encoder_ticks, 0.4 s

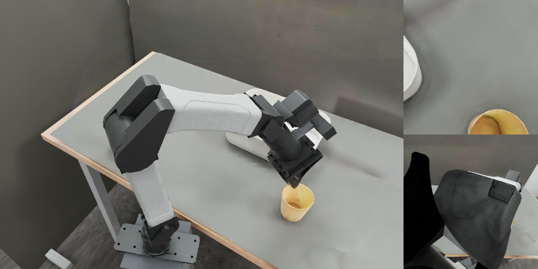R joints -55 84 60 -31 10 1, 172 -298 101, 18 -55 -81, -87 -47 13, 40. Camera -315 -168 721, 69 13 -71, 18 -98 0
1417,3009,2732,1692,2157,2058,40

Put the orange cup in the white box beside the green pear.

1409,3048,2708,1738,2138,2038,40
